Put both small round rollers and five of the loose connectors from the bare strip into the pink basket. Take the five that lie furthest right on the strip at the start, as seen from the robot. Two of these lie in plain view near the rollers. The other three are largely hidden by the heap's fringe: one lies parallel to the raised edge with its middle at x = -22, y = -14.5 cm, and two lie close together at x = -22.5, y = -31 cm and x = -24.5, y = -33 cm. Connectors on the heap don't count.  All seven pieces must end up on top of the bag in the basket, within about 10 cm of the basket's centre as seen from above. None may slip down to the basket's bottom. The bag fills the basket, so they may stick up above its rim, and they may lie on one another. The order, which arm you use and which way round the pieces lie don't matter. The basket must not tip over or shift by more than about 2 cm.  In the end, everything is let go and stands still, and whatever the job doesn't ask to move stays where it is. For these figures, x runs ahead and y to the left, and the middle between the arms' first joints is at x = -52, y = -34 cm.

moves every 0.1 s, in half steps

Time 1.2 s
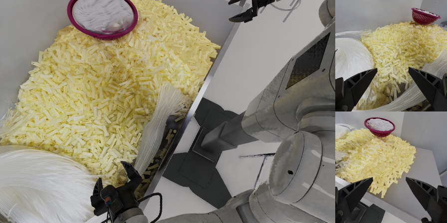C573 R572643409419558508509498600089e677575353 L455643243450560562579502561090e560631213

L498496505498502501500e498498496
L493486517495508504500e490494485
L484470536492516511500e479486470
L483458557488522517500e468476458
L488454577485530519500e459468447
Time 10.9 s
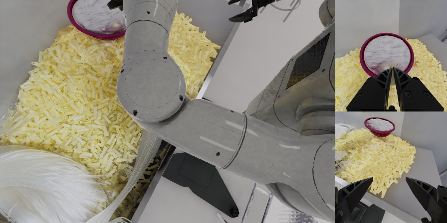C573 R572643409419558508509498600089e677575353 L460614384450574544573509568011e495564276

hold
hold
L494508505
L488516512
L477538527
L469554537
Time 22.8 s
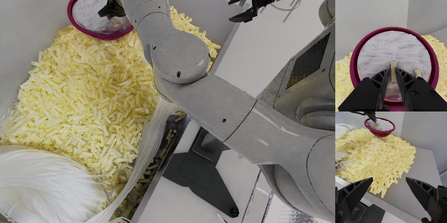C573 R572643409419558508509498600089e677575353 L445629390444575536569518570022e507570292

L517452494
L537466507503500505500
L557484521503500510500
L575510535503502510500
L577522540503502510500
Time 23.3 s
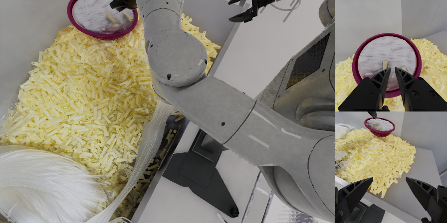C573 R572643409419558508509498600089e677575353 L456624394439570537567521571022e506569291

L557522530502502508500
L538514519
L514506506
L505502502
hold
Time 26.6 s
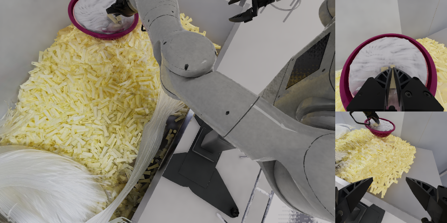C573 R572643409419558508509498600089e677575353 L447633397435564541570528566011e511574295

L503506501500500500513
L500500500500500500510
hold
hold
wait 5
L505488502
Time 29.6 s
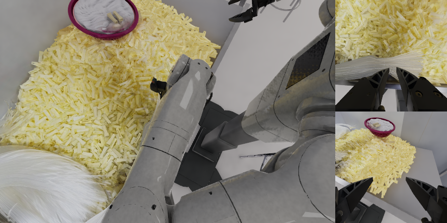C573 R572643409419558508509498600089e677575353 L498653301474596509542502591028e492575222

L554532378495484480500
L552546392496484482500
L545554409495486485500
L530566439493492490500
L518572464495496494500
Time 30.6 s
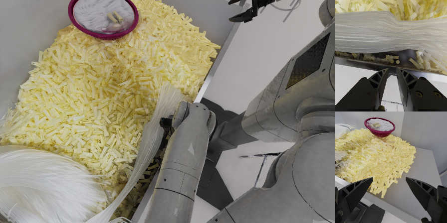C573 R572643409419558508509498600089e677575353 L509673279486599503532502595028e499578206

hold
L496512502499500503500
L494524501
L496546500
L493560499
L496554497
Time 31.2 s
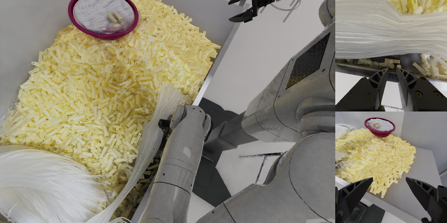C573 R572643409419558508509498600089e677575353 L507682279485599503532502595028e498581209

L499544498
L499532498
L499526498
L500514500499500498472
L502506499500500500472
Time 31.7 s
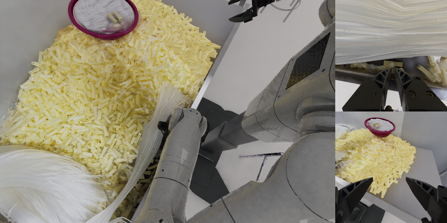C573 R572643409419558508509498600089e677575353 L506688279485599502532503595014e498584211

L502502499500500500484
L502502499500500500488
L502500499499500498488
L502500499499500498488
hold
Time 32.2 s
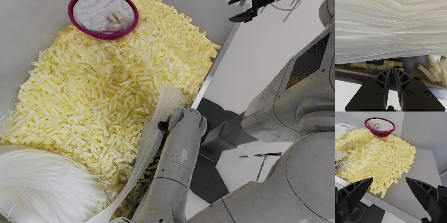C573 R572643409419558508509498600089e677575353 L506688279486599502532503595013e498583210

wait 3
L500488500
L500474500
L499444503
L497422504
L495394509
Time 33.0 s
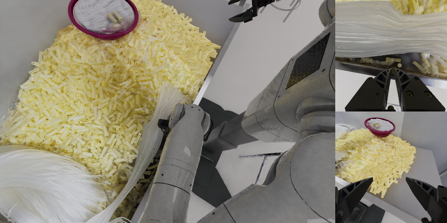C573 R572643409419558508509498600089e677575353 L507679278487599501532503595013e498580208

L496374511505500502490
L473386544508510507490
L453410572506516513490
L437432599502522517490
L428444613501528520490
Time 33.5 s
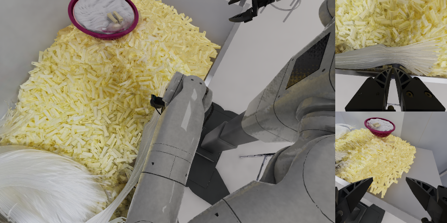C573 R572643409419558508509498600089e677575353 L499654293480598505543504590013e494571215

L425448621502530521490
L426450618502530521490
L427450615501530520490e477454595
L427450615501528520490e485448594
L424446615500528522490
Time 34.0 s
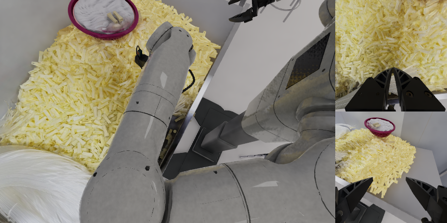C573 R572643409419558508509498600089e677575353 L480642322466593512565514575013e488564238

L427448615500530522490
L430450616500528522490
L430448616501528520490
L432450615501528520490
L427450615501528520490
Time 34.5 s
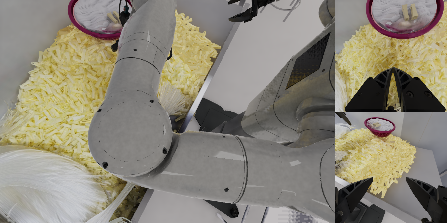C573 R572643409419558508509498600089e677575353 L461631351454586522579528555013e490559259

L431452614501528520490
L431450614501526520490
L440458605499524516490e537476586
L443462597499522516490e545472589
L445486574500512513490
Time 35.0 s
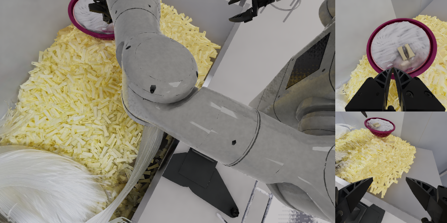C573 R572643409419558508509498600089e677575353 L445621377449579533584539537013e498557279

L454516556499504507490
L474540537
L485544525
L494538512
L499528503
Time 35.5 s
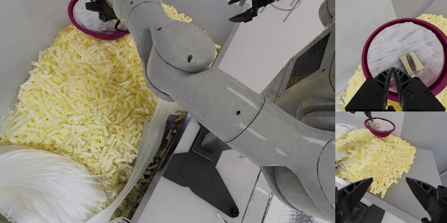C573 R572643409419558508509498600089e677575353 L439629384448579533584541536013e506563291

L500514500500500500514
L500504500500500500512
L498500501500500500509
hold
hold
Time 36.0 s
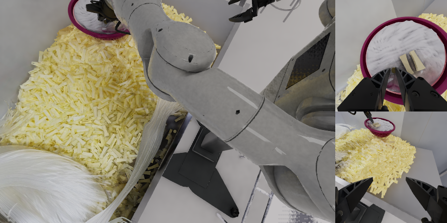C573 R572643409419558508509498600089e677575353 L439630384448579533584541536023e506564291

hold
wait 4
L509490500
L516480501
L519460498
L520448490
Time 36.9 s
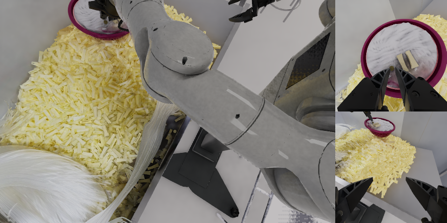C573 R572643409419558508509498600089e677575353 L443626383448579533584541536023e503561287

L534470457502494495540
L548498425502486490540e450466420
L558524400501482484531e451474408
L559528389500480487512
L564534384501478484500
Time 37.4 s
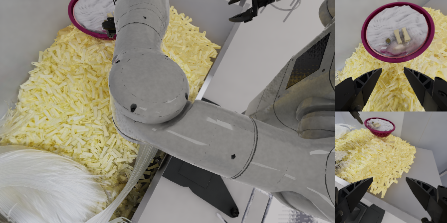C573 R572643409419558508509498600089e677575353 L457630362452584526582531548066e493556269

L567536385500478482500
L565534386498476483500
L565534386498476483500
L567536385500478482500
L564538384500478482500
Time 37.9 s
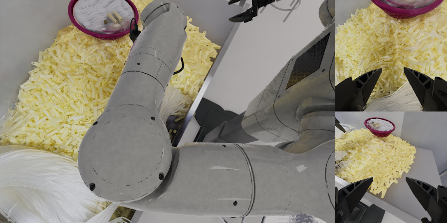C573 R572643409419558508509498600089e677575353 L475639334462591517574519565066e488557248

L567540385500476482500
L568540385498476481500
L570540384498478481500
L568540385500476482500
L570542384500476482500
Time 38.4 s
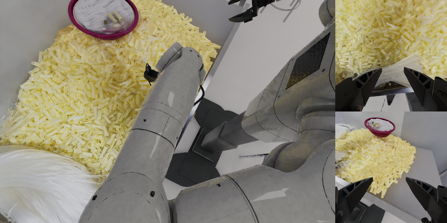C573 R572643409419558508509498600089e677575353 L492649306473596511560508579066e490561226

L571542381498476481500
L570542384498476483500
L568544387501478484500
L554556414505484496500
L538566437509486509500
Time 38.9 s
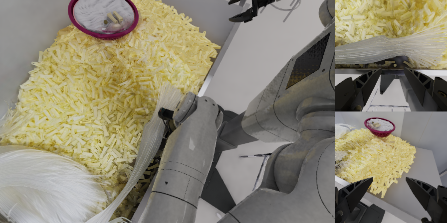C573 R572643409419558508509498600089e677575353 L505660282480598509547502588066e498567206

L529576464513494518500
L522584476514498524500
L520568486509500518500
L521550488503500510500
L507522497501500506500e501524506
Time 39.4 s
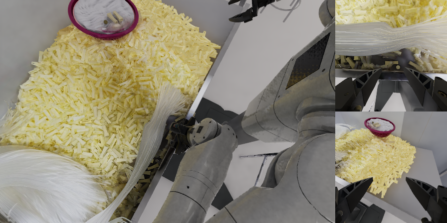C573 R572643409419558508509498600089e677575353 L509676278461590519544500590066e499577206

L506510495e505512496
hold
L496500497
L496500497
L496500497
hold
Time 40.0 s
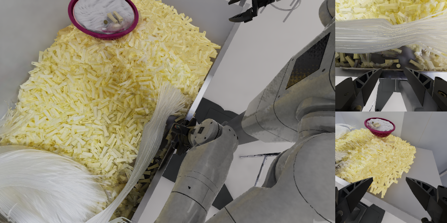C573 R572643409419558508509498600089e677575353 L510676278462590518544500590066e499579206

hold
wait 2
L495512503
L489522505
L484540508
L478552510
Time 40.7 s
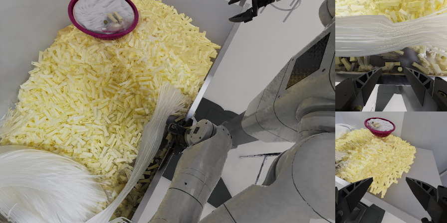C573 R572643409419558508509498600089e677575353 L506682278461590518544501590066e499580208

L481548507
L488538508
L492530506
L495524507
L497512504501500497460
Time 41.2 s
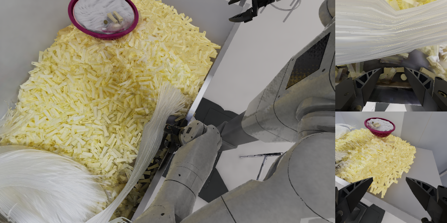C573 R572643409419558508509498600089e677575353 L503690280461590518544501590066e497583211

L504504503501500497460e505506496
L503500501500500500460
L502502499500500500460
L502502499500500500460
L501500502500500500460
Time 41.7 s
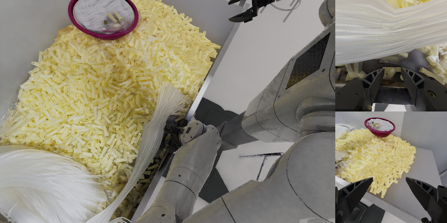C573 R572643409419558508509498600089e677575353 L503690280462591518544500590049e498584211

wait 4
L500488500
L502476499
L500444500
L498422501
L496396506496500487490
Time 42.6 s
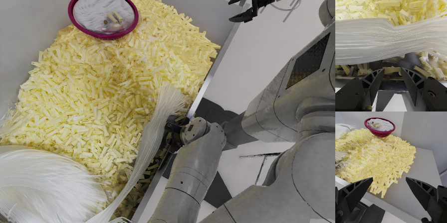C573 R572643409419558508509498600089e677575353 L505679279465592516544501590049e499579207

L497380508490500474490
L474378537490500476490e499452489
L463392556490502476490e480462527
L443420590500508496490
L421438616509512518490
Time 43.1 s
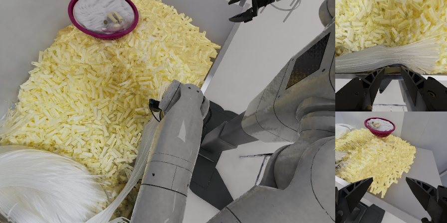C573 R572643409419558508509498600089e677575353 L499656288483598508546500589049e497568208

L429452619510516522490
L431454618510516522490
L429454619510514522490
L429454619510514522490
L431452618510514522490
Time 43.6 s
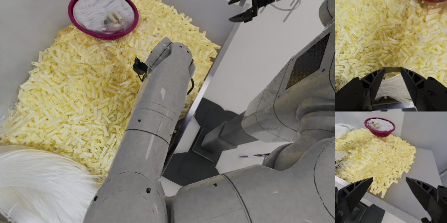C573 R572643409419558508509498600089e677575353 L479645320465592520557504582049e489565231

L432454617510514520490
L433452619510514520490
L431452618510514522490
L432452617510514522490
L432454615510514520490e506510573
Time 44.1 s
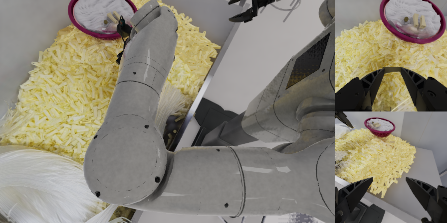C573 R572643409419558508509498600089e677575353 L461633350452582533566508574049e488563250

L434454616510514520490e510514575
L438462615510512520490
L438462615510514520490
L435458614510514520490
L437462604507510519490
